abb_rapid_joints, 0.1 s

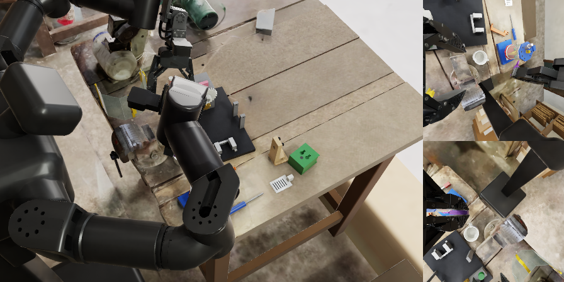R joints -108 -39 96 -125 -27 37 76, 323 -33 189, -16 12 -98, 69 72 -2, 10. L joints -97 51 -93 -101 39 30 -83, 395 118 184, -38 -43 -82, -90 37 23, 84. Camera 103 -640 1211, 27 47 -84, 87 -49 0
T_ROB_R: MoveAbsJ [-107.8,-39.0,96.4,-125.5,-27.4,36.8,76.5], vmax, fine, tool0;
T_ROB_R: g_MoveTo 9.6;
T_ROB_L: MoveAbsJ [-97.1,50.7,-92.5,-101.0,39.0,29.9,-83.2], vmax, fine, tool0;
T_ROB_L: g_MoveTo 84.1;

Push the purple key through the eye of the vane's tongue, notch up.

T_ROB_R: MoveAbsJ [-107.1,-39.8,94.2,-126.8,-30.3,46.5,74.1], vmax, fine, tool0;
T_ROB_R: g_MoveTo 0.0;
T_ROB_L: MoveAbsJ [-98.2,50.6,-93.6,-100.7,39.3,29.4,-83.0], vmax, fine, tool0;
T_ROB_L: g_MoveTo 84.5;
